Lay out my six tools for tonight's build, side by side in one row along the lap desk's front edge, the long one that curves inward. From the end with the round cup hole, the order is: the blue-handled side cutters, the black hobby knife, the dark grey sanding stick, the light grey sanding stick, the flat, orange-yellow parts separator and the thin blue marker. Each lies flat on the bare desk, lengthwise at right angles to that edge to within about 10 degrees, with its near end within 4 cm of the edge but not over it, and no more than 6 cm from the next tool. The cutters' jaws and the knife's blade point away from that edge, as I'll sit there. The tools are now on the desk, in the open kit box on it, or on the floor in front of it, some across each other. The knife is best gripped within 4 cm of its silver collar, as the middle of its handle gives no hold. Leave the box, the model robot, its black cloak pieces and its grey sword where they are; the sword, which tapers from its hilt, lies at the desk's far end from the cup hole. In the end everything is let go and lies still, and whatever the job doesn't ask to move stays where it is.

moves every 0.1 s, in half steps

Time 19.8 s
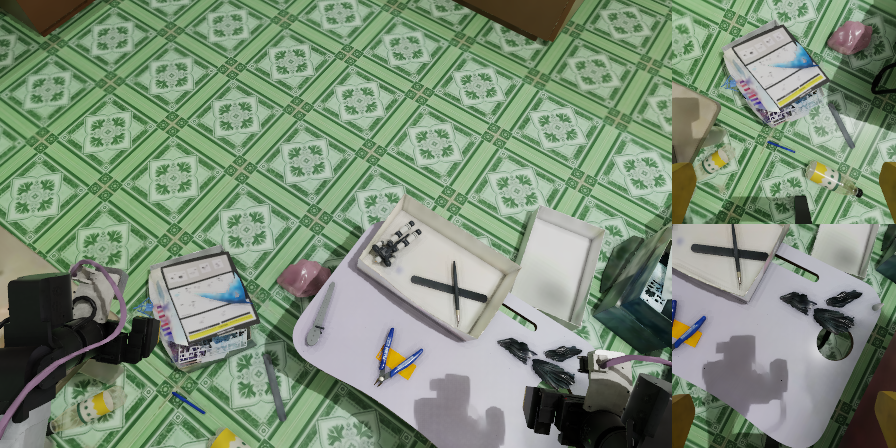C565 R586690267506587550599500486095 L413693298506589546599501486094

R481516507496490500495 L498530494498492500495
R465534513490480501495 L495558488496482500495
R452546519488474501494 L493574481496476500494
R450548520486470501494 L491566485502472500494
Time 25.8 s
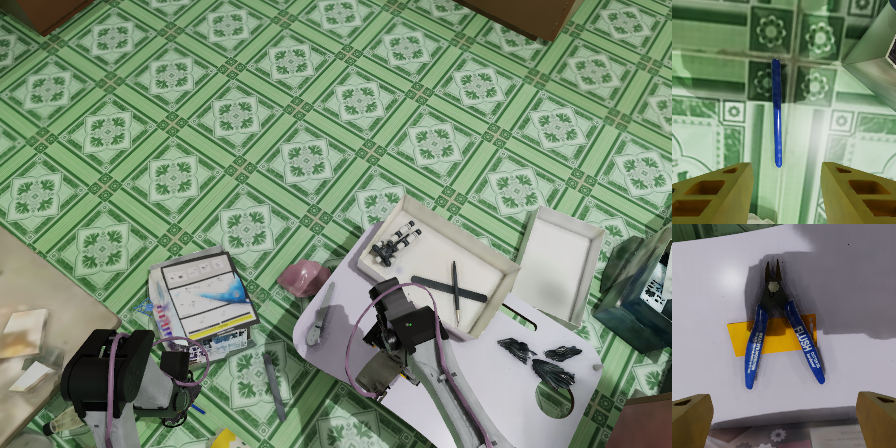C565 R530744293500600501424500565075 L405811278482598511549499587034

R501504488494500498500
R501504492
R500502496
hold
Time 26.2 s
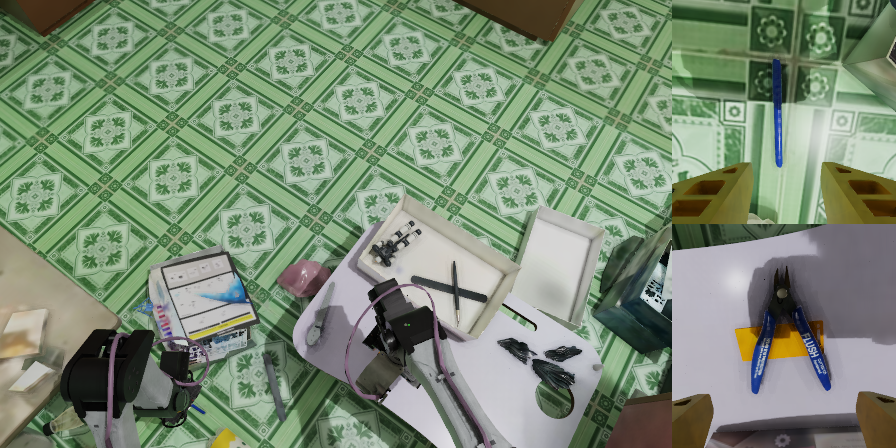C565 R530744291501600499423502564075 L405811278482598511549499587034

hold
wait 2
R498526502 L499522480505500510500
R498552502 L497542460512500523500
R498558502 L497544460514498525500
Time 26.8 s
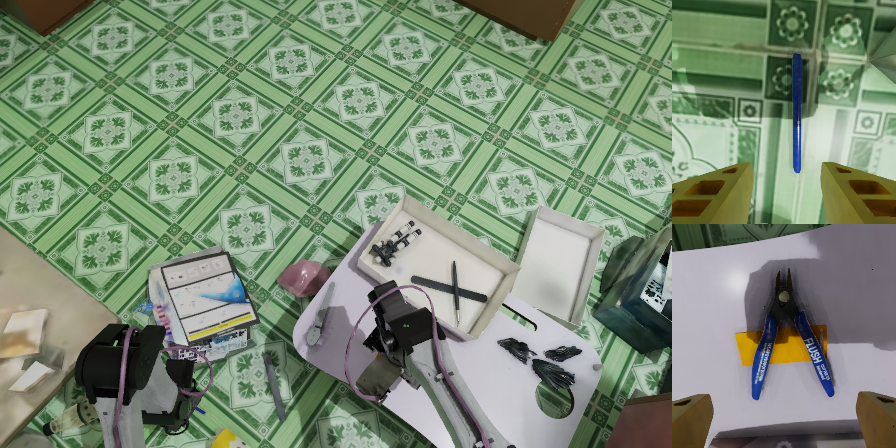C565 R530748291502600498423503564075 L405816271476597508550505586034

R496570504 L498544498513498509500
R493574512504500502500 L496542556515492493500
R493570512 L498552576513492485500
R493564512 L504560556504498478500
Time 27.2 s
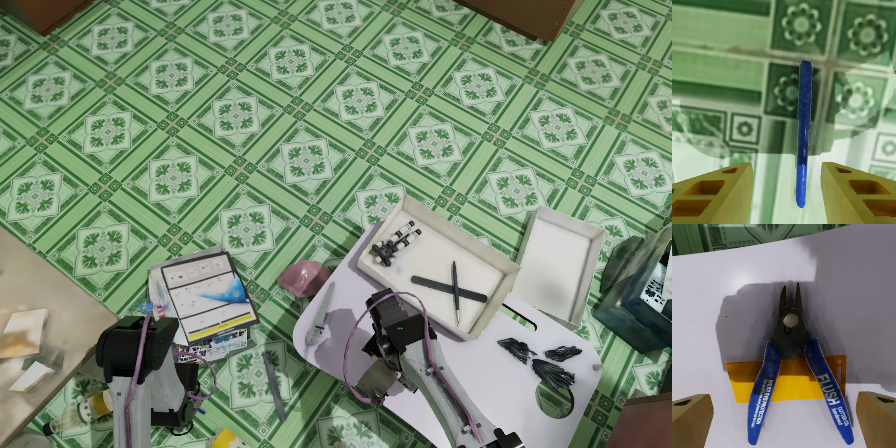C565 R530759290503600496423505564075 L403824275475596511546502589034

R493548512506500502500 L510554521495506482500
R493536512506500502500 L514546503495506486500
R493528510 L516532499497508490500
R496526504 L516524501501506492500
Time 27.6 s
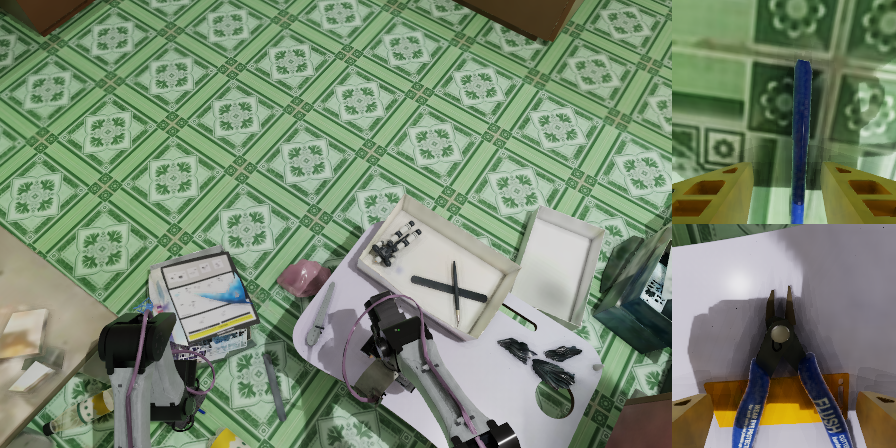C565 R530764291502600497423503564075 L403831275479598507547503588034

R498520500502500502495 L514514505502504494495
R498514500502500502495 L511508511504504494495
R498510500502500502494 L511504513504504494494
R500508500502500500494 L511502515504504494494
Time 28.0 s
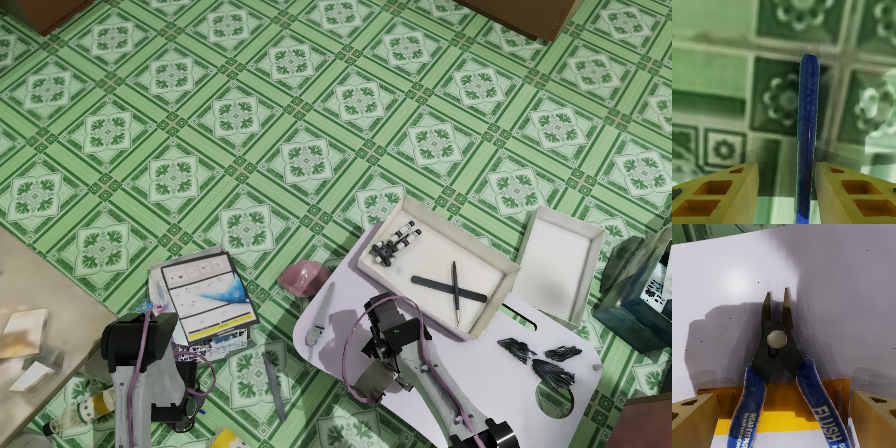C565 R530765291502600498423503564067 L403832274480598507547503588027

R500508498500500500494 L511502511504504494494
R500508498500500500494 L511502511502504494494
R500506500500500500494 L509502509502504496494
R500506500500500500494 L508502507502502496494
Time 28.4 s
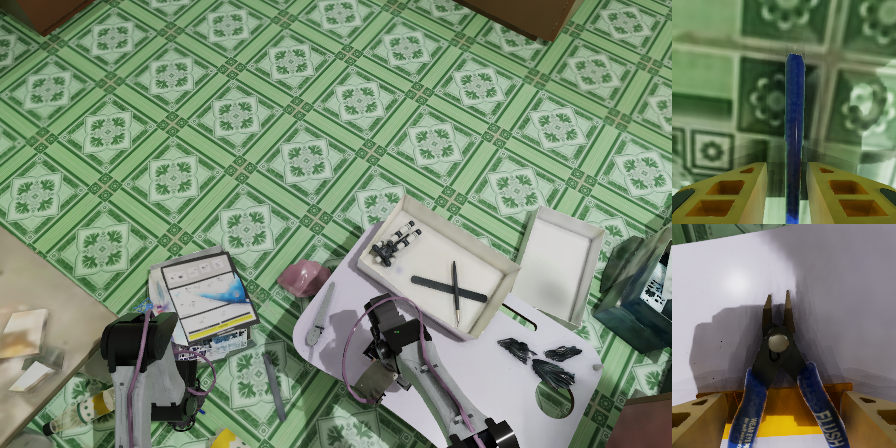C565 R530765291502600498423503564058 L404832276481598509548501588019

R500504500500500500494 L504502500500502498494
R500502500500500500494 L502500498500500498494
R500502498500500500494 L500500498500500500494
R500500498500500500494 L500500500500500500495
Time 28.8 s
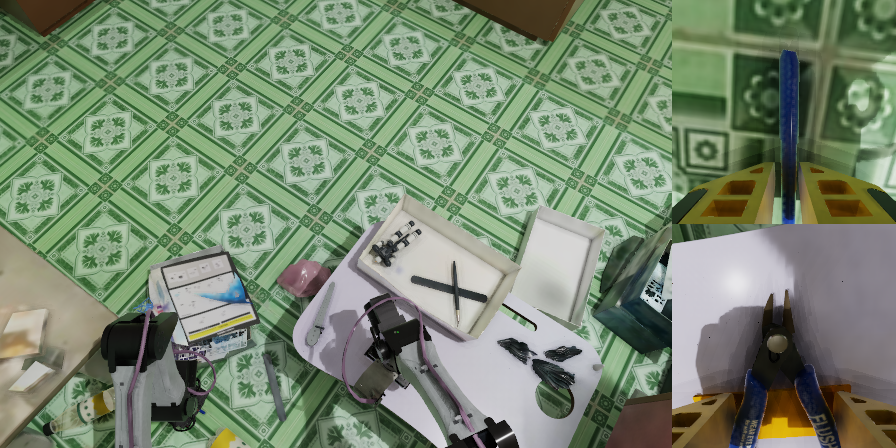C565 R530766291502600498423502564050 L404832276482598509548500588011

R500500498500500500494 L500500498500500500495
R500500500500500500494 L500500498500500500495
R500500500500500500494 L500500498500500500495
R500500500500500500494 L500500498500500500495
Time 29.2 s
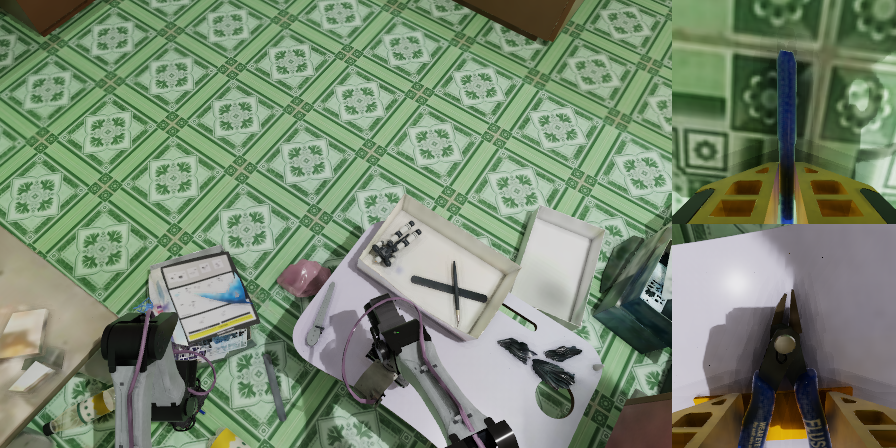C565 R530766291502600498423502564042 L404832276482598509548500588007

R500498500500500500494 L500500498500500500495
R500498500500500500494 L500500498500500502507
R500498500500500500494
R500498500500500500495
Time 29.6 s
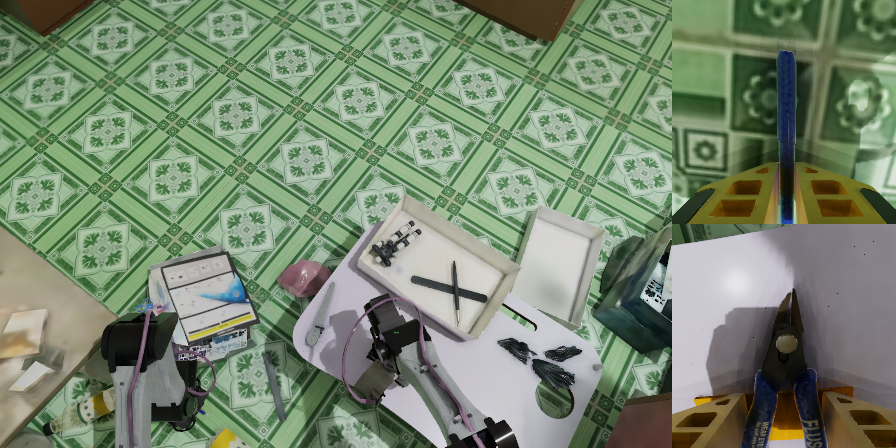C565 R530766291502600498423502564039 L405832276482598509548500588007

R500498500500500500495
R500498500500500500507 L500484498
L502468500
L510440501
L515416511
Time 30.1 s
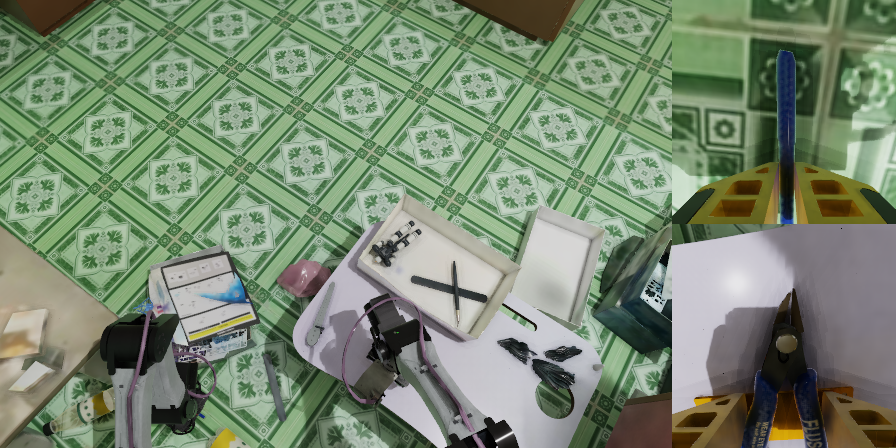C565 R530766291502600498423502564039 L405829274483598508549502587007

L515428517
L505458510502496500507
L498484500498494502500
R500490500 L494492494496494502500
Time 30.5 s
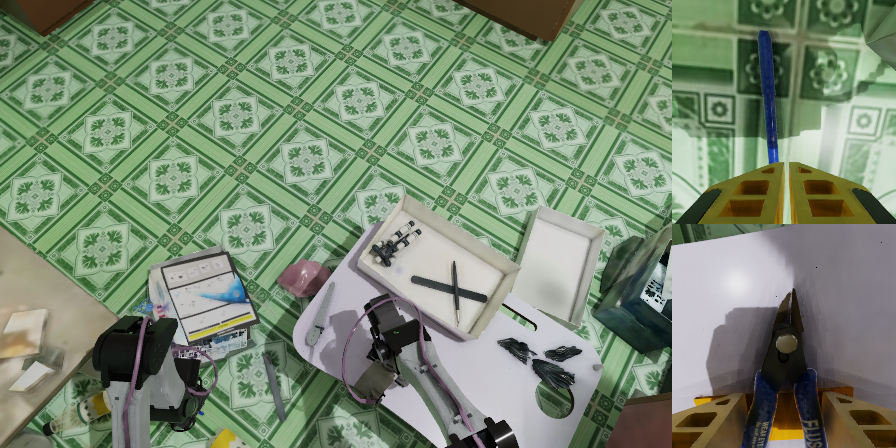C565 R530766291502600498423502564039 L408821276483598510550500587002

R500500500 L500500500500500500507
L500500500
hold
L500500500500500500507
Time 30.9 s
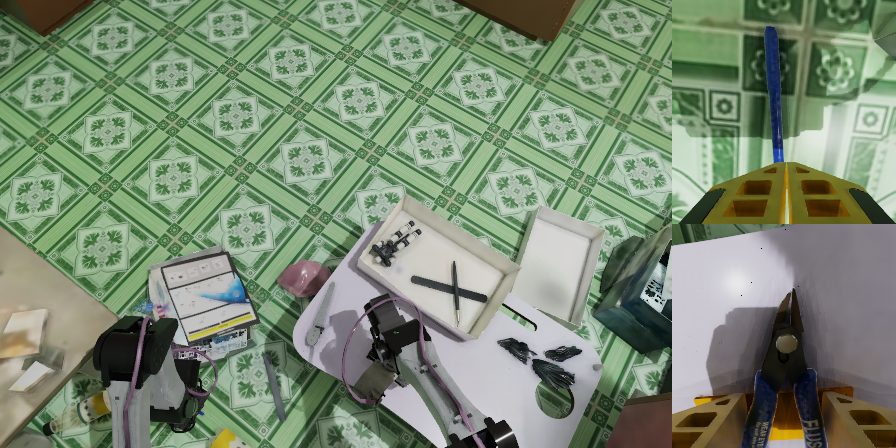C565 R530766291502600498423502564039 L408822275483598509550500587000

hold
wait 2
R500490500 L486512505500498500530
R500482502 L469524508498496502530
R506458498500512500500 L467534510500496502517
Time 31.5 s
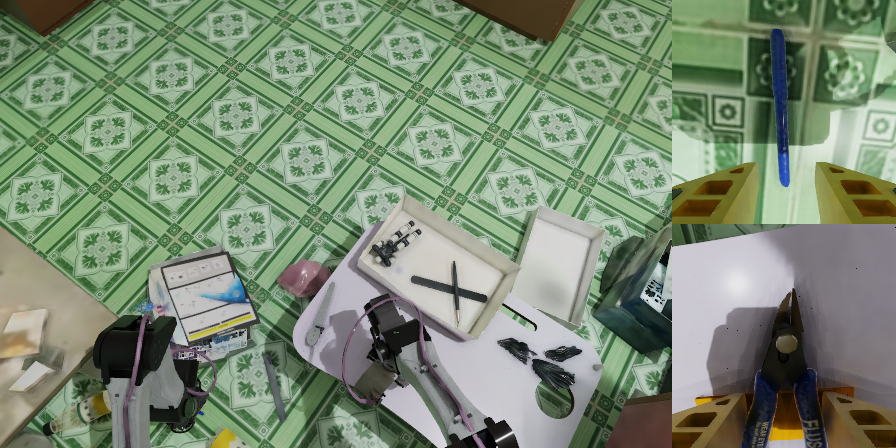C565 R530766291502600498423503564039 L407823274483598508550501587029

R512434495500524502500 L469534512
R510438499502524502500 L483520511
R516430495504526504500 L491512513
R521428494506528504500 L495508518
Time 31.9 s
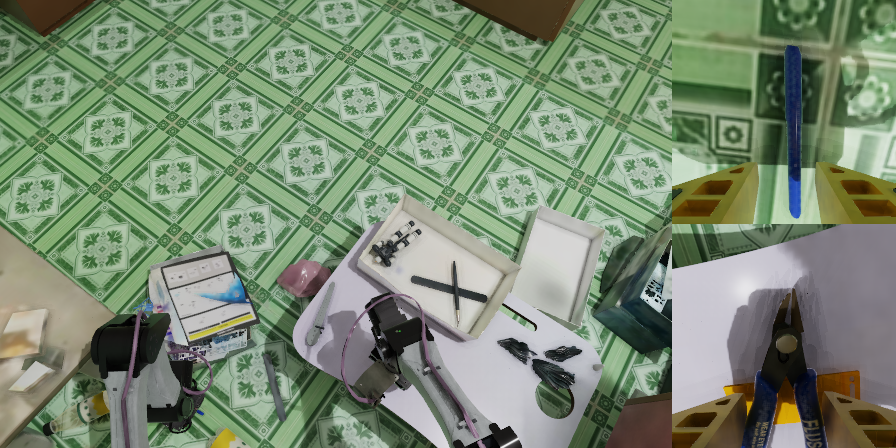C565 R531761289503600495429505571039 L404828274482598507548502588029

R525430492506528504500 L493508516
R525436492506526504500 L493508510
R521446490504522504500 L493506508
R517456489502518504500 L493506508
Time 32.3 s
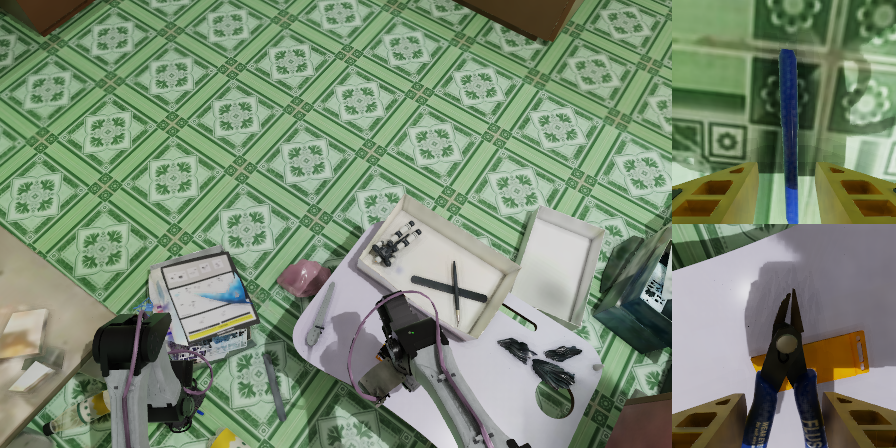C565 R534755288502600496437504578039 L403829275482598508549502587029

R511466493502514504500 L495508510
R506472494502510504500 L495512510
R502474498504506504500 L495514510
R502474500504504504500 L495514510
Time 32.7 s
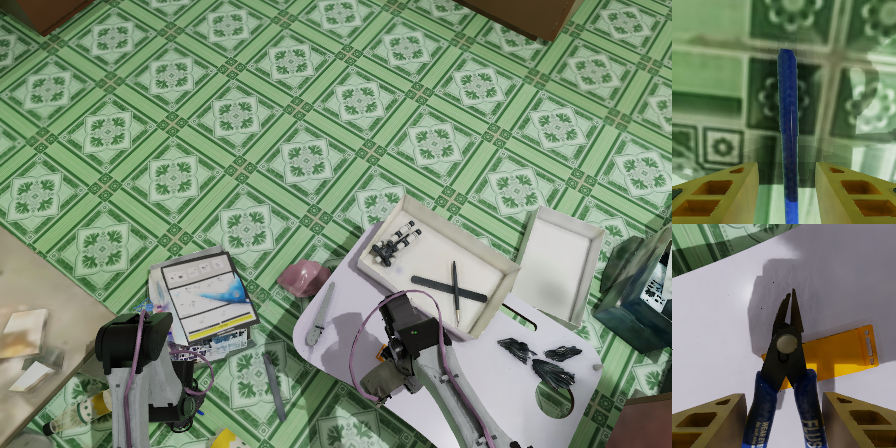C565 R535754287502600495440506580039 L403831275482598508549502587029

R502474502506504504500 L495512508
R502474502506504504500 L496512504
R500476502506504504500 L496508504
R500484502 L496504506
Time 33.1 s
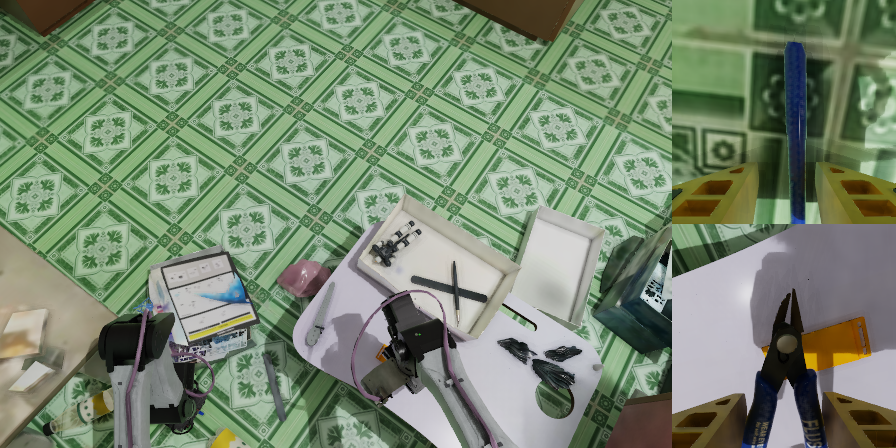C565 R535751287501600497441503581039 L403833274482598507549502587029

R500496500 L495500512
L495500512
L495500510
L495500510
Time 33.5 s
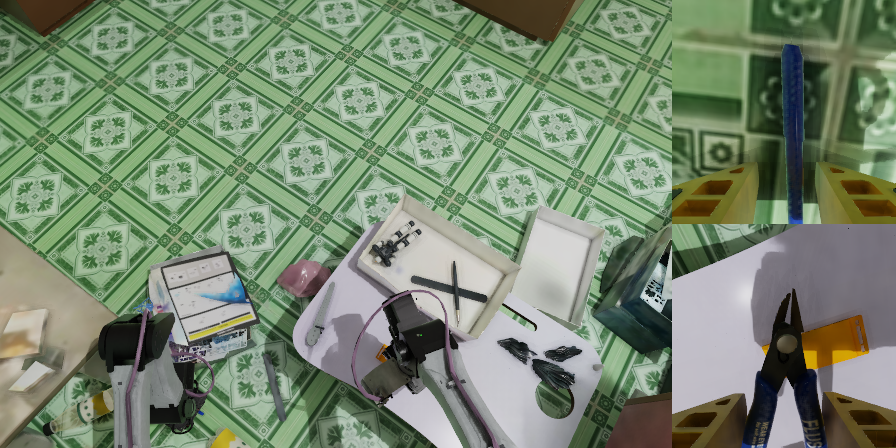C565 R535750287500600497441502581039 L403833274482598508549502587029

L495500508
L498500506
L498500504
L498500504
L498500504
L498500504
L498500504
L498500504
L498500504
L498500504
L498500504
R500502502500544500500 L498504504
R500502500498588500500 L500508504
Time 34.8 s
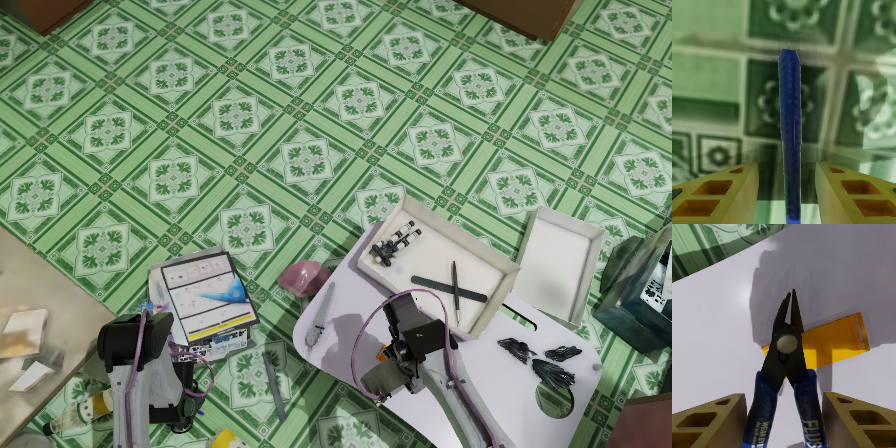C565 R535750287500600497449502586039 L403833275482598508549501587029

R500500500498624500500 L500508504500498500495
R500500500498644500500 L500508504500498500495
R498500500498652498500 L498506500498498500494
R498502500498658498500 L496506496498498502494
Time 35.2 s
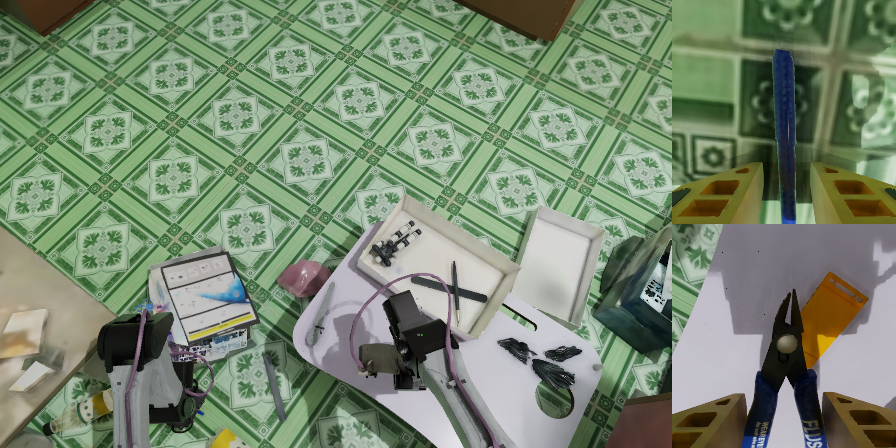C565 R535750286499600498512502599039 L403833275483598509549500587023

R498502500498660498500 L496506496498498502494
R498502500498660498500 L498502496498498502494
R498500502498660498500 L498504500498498502494
R498502502498660498500 L498504498498498502494
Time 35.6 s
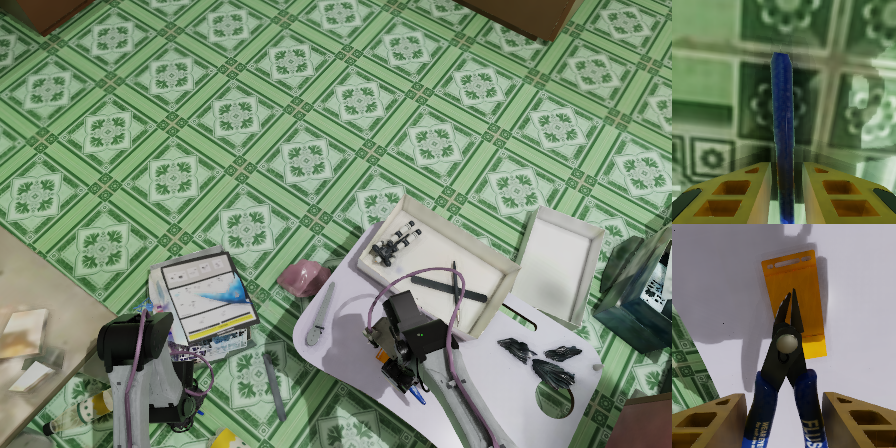C565 R535750286499600498577502563039 L403833276483598509549500587015

R517504485500632500500 L498504500500500502494
R538508471500604500500 L498502498500500502495
R555508460502580500500 L498504498498500502495
R557496468510568501500 L498504496498498500495
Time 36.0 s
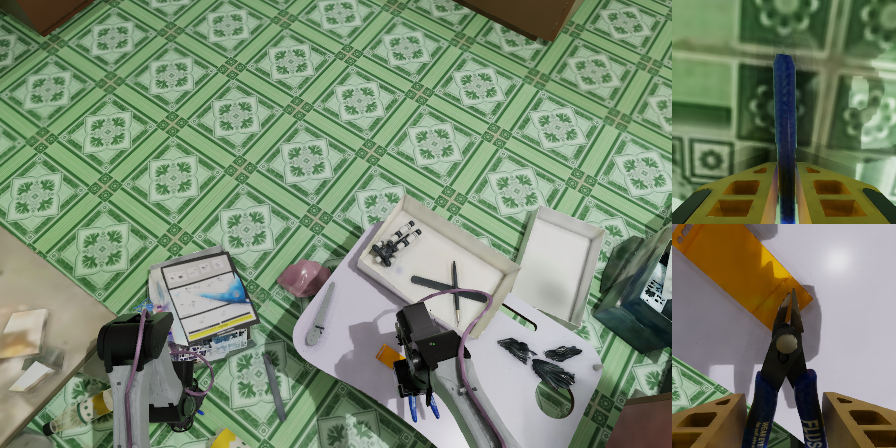C565 R542754279500600494599501515039 L403833276483598510549500587009

R552494476514560501500 L498504496498498500495
R552500478514556499500 L498504498498500500495
R554504480512554499500 L498504498498500500495
R557504482512552499500 L498504498498500500507
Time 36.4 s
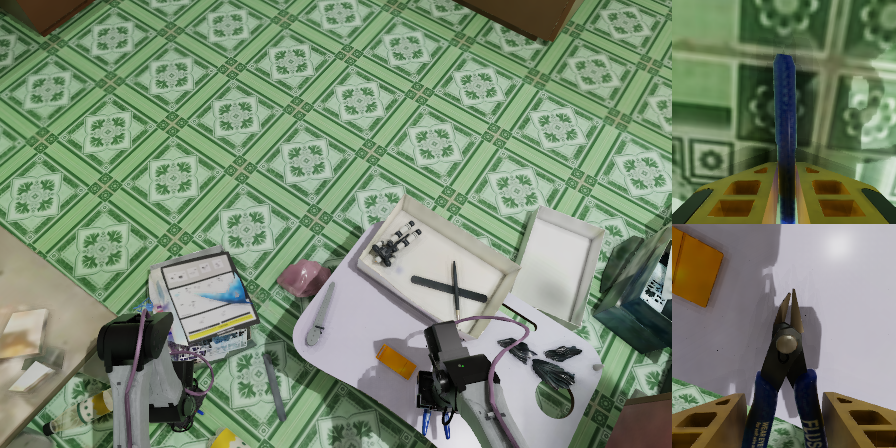C565 R551755272499600497599501486039 L403833276483598510549500587008

R561502483512552497500 L498504498
R563500483512550497500 L498504498
R561506483510550495500 L498496500
R561512483510550495500 L498490502
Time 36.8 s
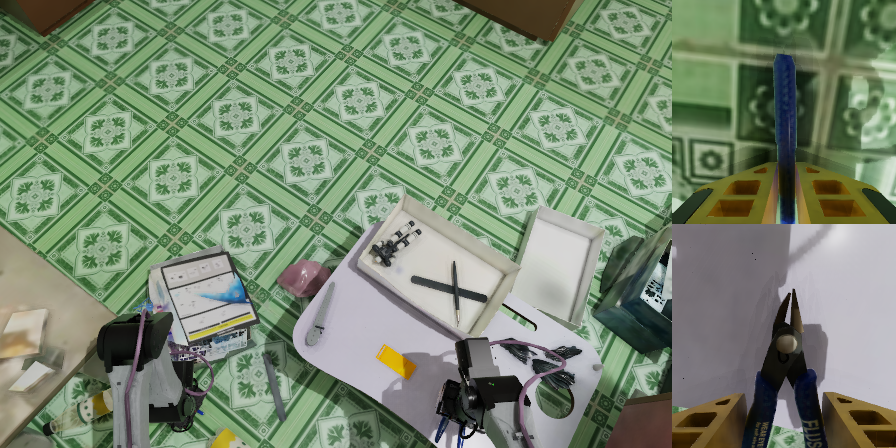C565 R560756267499600499593501463039 L403833276483598510549500587008

R551526488510546495500 L500480504
R545534493510540495500 L502470502
R528524506511526493500 L502470504
R519516515511514493500 L506460502
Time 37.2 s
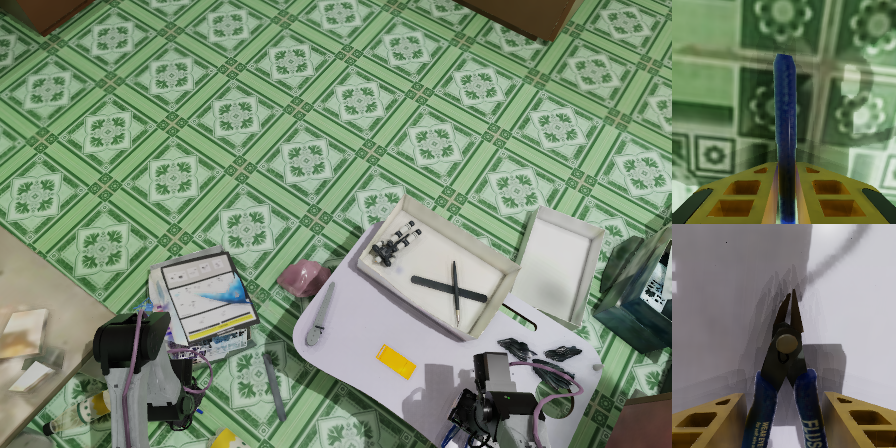C565 R566762262499600499583500444039 L403831276483598509549500587008

R512508521511506493500 L510458497
R513510517508504495500 L512454497
R511510513504502494500 L512460499
R511510511504502494500 L510466497
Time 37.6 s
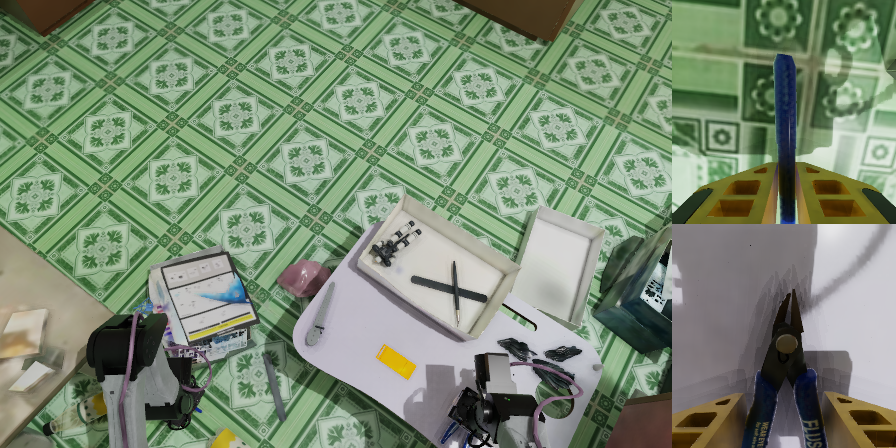C565 R567763264499600502582502442039 L404825277483598510549500587008

R509510509502500494500 L508470495
R510512507502500494500 L509472493
R510510505500500494500 L508476497
R510514505500500494500 L506482496
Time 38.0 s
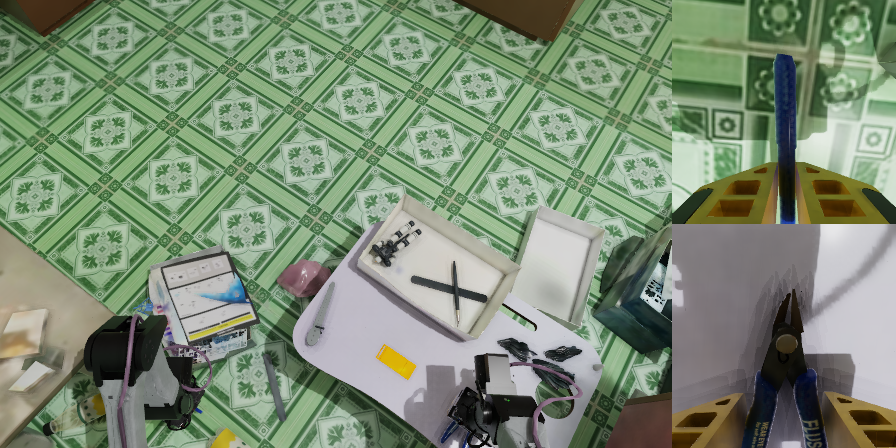C565 R567763264499600503582503442039 L405823276483598509549501587008

R510518505500500494500 L504486498
R510520505500500494500 L502488498
R510516505500500494500 L504488500
R510510507500500494500 L504488500
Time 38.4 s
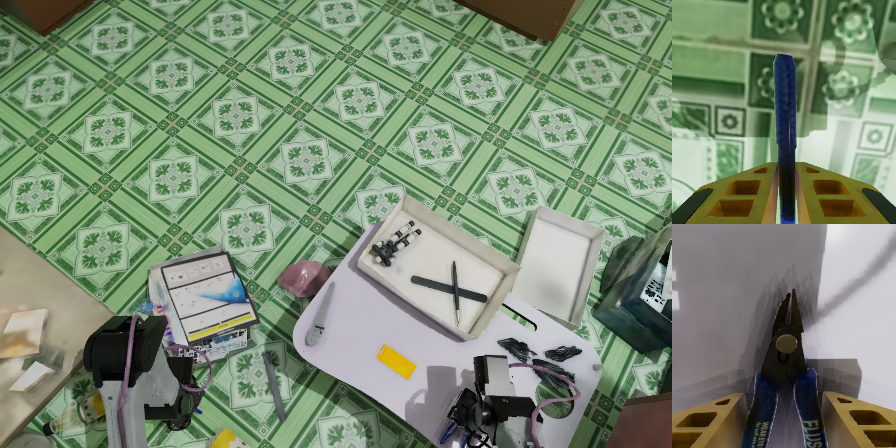C565 R567765264499600503582503442039 L405822276483598508548501587008

R512508507500500494500 L502490502
R510506507500500494500 L500494500
R510506505498500494500
R508506505
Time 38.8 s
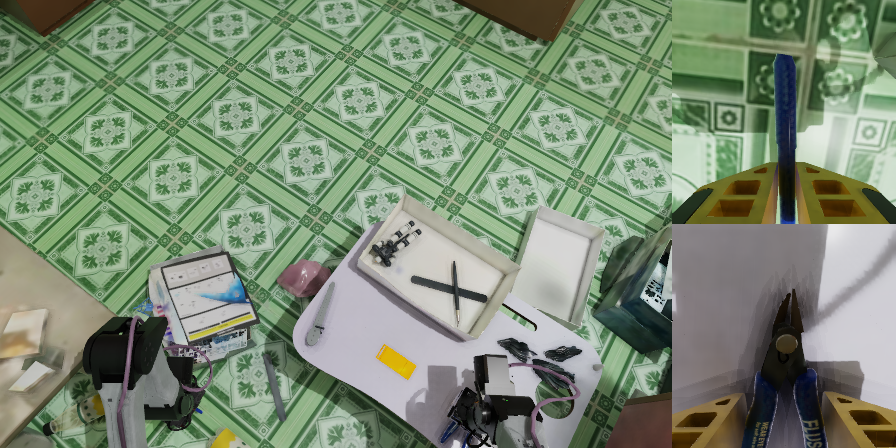C565 R567766264500600503581502442039 L405821276483598509548501588008

R506502504
R504498506
R504498506
R504498506
R504498506
R504498506
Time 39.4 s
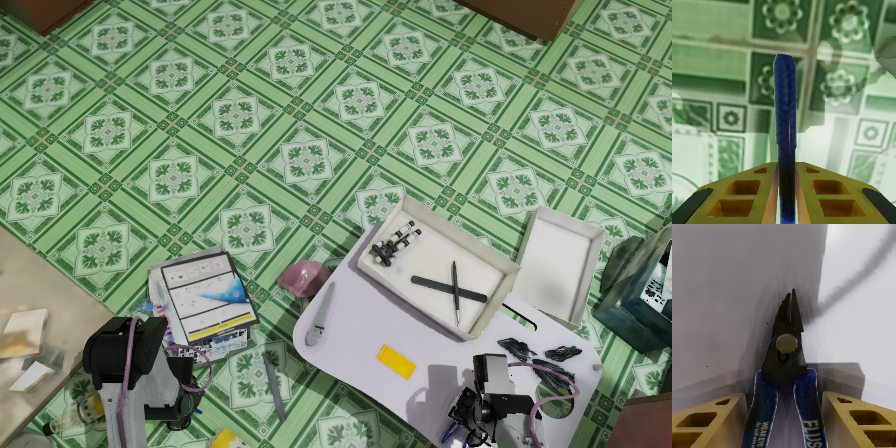C565 R568766264501600502581501442039 L405821276483598509548501588008

R502498504
R502498504
hold
hold
